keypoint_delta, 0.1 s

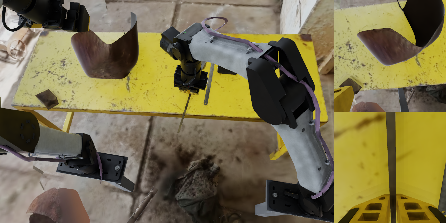R 14 683 399, -1 100 0, 95 1 -30, 6. L -293 405 443, 7 90 43, 98 1 -18, 94. Camera 699, -8 90 43, 100 9 0

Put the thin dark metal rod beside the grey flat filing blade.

R499510497510500495499499499 L500500500
